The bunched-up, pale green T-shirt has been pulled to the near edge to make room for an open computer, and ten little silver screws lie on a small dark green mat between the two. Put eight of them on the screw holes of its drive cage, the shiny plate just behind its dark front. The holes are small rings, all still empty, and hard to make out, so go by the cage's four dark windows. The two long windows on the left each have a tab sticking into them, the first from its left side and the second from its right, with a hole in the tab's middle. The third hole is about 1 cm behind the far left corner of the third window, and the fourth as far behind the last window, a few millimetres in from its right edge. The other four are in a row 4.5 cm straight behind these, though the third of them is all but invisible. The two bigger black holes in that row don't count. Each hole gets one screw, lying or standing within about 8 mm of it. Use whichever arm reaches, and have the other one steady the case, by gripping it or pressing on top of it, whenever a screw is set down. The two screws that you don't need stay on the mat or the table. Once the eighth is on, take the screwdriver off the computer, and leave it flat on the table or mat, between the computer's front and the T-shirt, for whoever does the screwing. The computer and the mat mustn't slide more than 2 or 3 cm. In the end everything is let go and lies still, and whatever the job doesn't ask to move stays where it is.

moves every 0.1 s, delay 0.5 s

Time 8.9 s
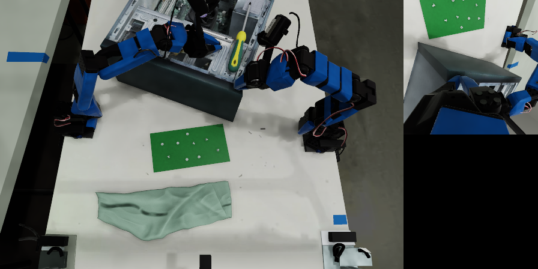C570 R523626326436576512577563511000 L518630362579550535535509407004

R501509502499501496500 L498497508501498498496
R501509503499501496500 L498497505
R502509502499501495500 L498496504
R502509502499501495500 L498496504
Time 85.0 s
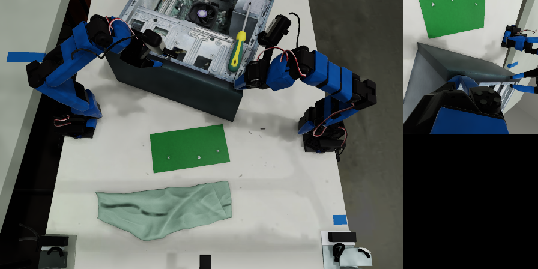C570 R523626326436576512577563511000 L489623342558579520457551425016

R501508503500501496500 L509512479495504501500
R500508503499501496500 L508513480495503502500
R501508502499501496500 L512518473493502502500
R501508502499501496500 L512522470492503503500
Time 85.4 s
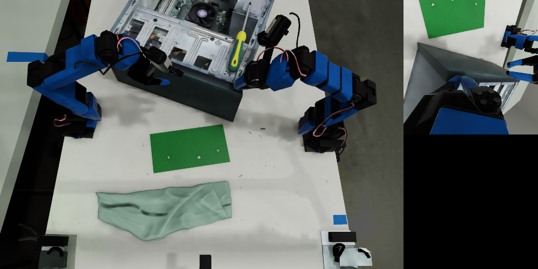C570 R523626326436576512577563511000 L494626332562578510454546424016

R501508503499501496500 L507514480495502502500
R501508502500500496500 L507515481495501503500
R501508502499501496500 L510522477494500503500
R501509502499501496500 L510526473494501504500
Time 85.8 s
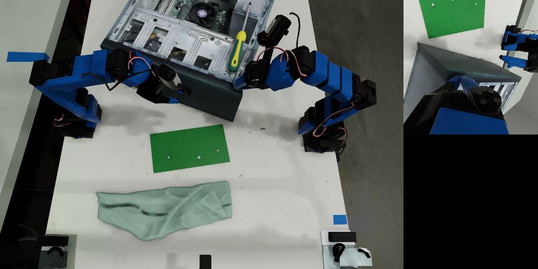C570 R523626326436576512577563511000 L499632322562578501451539422016

R501508502499501496500 L506515482496500502500
R501509502499501495500 L505518485497500503500
R501509502499501495500 L508524482495499503500
R501509502499501495500 L507528480496499504500
